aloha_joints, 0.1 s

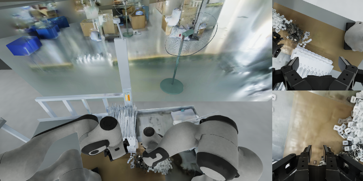R joints 15 13 -15 -150 12 163 72, 231 -18 44, 0 0 -100, -93 -36 0, 27. L joints 3 -58 2 -164 1 103 48, 128 168 314, -2 2 -100, -45 89 3, 85. Camera -113 26 1083, 70 5 -71, 4 -100 -3
[0.052, -1.021, 0.037, -2.855, 0.023, 1.804, 0.839, 1.00, 0.270, 0.234, -0.254, -2.620, 0.211, 2.840, 1.265, 0.31]

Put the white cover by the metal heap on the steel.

[0.052, -1.021, 0.037, -2.855, 0.023, 1.804, 0.839, 1.00, 0.291, 0.238, -0.239, -2.637, 0.212, 2.863, 1.298, 0.31]
